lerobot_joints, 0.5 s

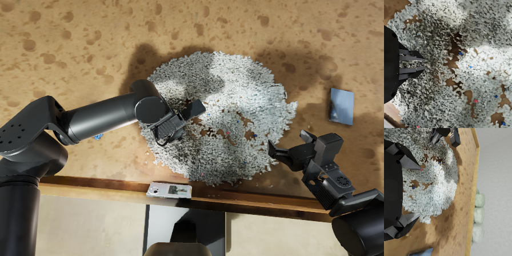R joints 42 -39 -34 -145 -54 53 1, 356 -322 164, 76 25 -60, 30 -95 -2, 107. L joints -68 22 -88 -87 107 73 40, 379 31 27, 6 -8 -99, -82 -57 0, 17. Camera 252 -27 762, 19 0 -98, 3 -100 1
{"right_j1.pos": 42.0, "right_j2.pos": -39.2, "right_j3.pos": -34.1, "right_j4.pos": -144.5, "right_j5.pos": -53.9, "right_j6.pos": 52.9, "right_j7.pos": 1.4, "right_grip.pos": 100, "left_j1.pos": -67.8, "left_j2.pos": 21.6, "left_j3.pos": -88.2, "left_j4.pos": -86.9, "left_j5.pos": 107.2, "left_j6.pos": 72.5, "left_j7.pos": 39.7, "left_grip.pos": 16}

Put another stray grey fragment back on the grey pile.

{"right_j1.pos": 42.0, "right_j2.pos": -39.2, "right_j3.pos": -34.1, "right_j4.pos": -144.5, "right_j5.pos": -53.9, "right_j6.pos": 52.9, "right_j7.pos": 1.4, "right_grip.pos": 100, "left_j1.pos": -65.2, "left_j2.pos": 37.3, "left_j3.pos": -89.9, "left_j4.pos": -104.5, "left_j5.pos": 124.1, "left_j6.pos": 67.4, "left_j7.pos": 57.7, "left_grip.pos": 28}
